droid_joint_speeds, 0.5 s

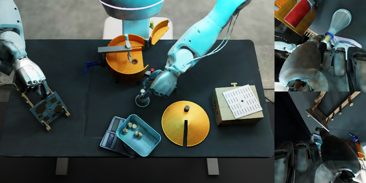R joints 112 -75 -33 87 -126 -18 20, 512 -363 190, 45 -3 -89, -74 -58 -35, 21, tips -46 -81 198, -42 -111 198, -24 -78 97, -3 -79 92, 16 -86 82. L joints 91 -40 -33 91 -60 -24 -1, 460 39 98, -6 -63 -78, 100 -5 -4, 15, tips -42 86 192, -42 110 192, -24 80 99, -4 81 93, 15 86 83. Camera 988 7 1223, -43 1 -91, 2 100 0

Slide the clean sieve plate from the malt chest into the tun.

[0.00, 0.00, 0.00, 0.00, 0.00, 0.00, 0.00, 0.74, 0.000, 0.000, 0.000, 0.000, 0.000, 0.000, 0.000, 0.000, 0.000, 0.000, 0.000, 0.000, 0.000, 0.000, 0.000, 0.00, 0.00, 0.00, 0.00, 0.00, 0.00, 0.00, 0.65, -0.007, -0.013, 0.005, -0.005, 0.014, 0.005, 0.000, 0.000, 0.000, 0.000, 0.000, 0.000, 0.000, 0.000, 0.000]
